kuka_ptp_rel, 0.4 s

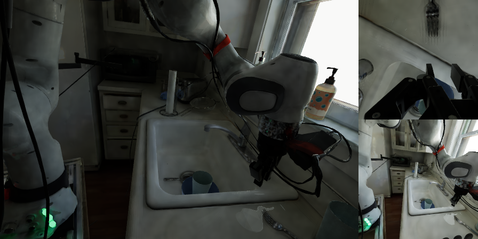R joints -10 15 -17 -119 13 140 -133, 557 -266 131, 15 0 -99, -98 -15 -15, 31. Camera 121 -478 479, 47 78 -42, 88 -47 11

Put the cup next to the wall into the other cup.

PTP_REL {A1 -8.92, A2 9.98, A3 1.38, A4 20.99, A5 1.24, A6 -11.28, A7 2.94}
GRIP(30.7)
